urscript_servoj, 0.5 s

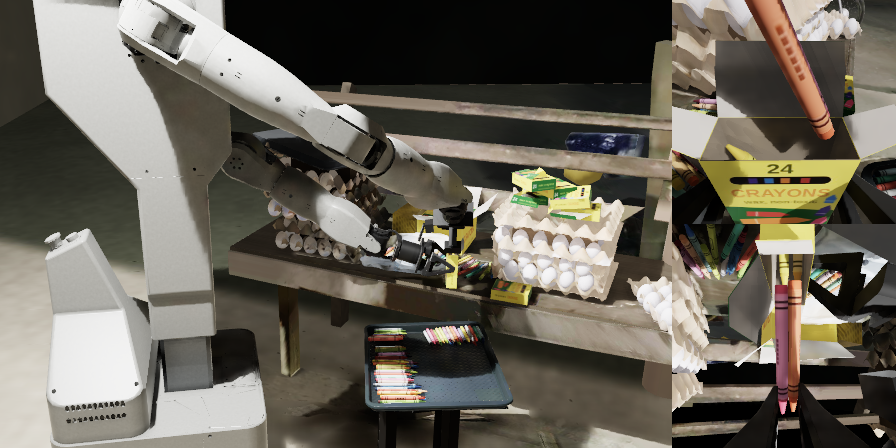R joints -59 -20 94 49 126 -1 -30, 721 53 175, 29 76 -59, -94 33 -3, 14. L joints 19 2 -23 -41 10 -17 0, 718 51 57, 93 -27 -26, -28 -96 0, 71. Torso joints -427. Base. Camera 91 -1737 856, 16 93 -34, 99 -17 0
servoj([-1.0344, -0.3445, 1.6428, 0.8525, 2.1953, -0.0138, -0.5249]) # right
rq_move(215) # right
servoj([0.3255, 0.0288, -0.4062, -0.7161, 0.1747, -0.2939, 0.0016]) # left
rq_move(55) # left
set_torso([-0.427])
set_base([0.000, 0.000, 0.0000])

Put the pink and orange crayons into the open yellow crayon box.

servoj([-1.0207, -0.3283, 1.6467, 0.8203, 2.1971, -0.0360, -0.5317]) # right
rq_move(255) # right
servoj([0.3260, 0.0295, -0.4087, -0.7123, 0.1731, -0.2951, 0.0060]) # left
rq_move(69) # left
set_base([0.000, 0.000, -0.0001])
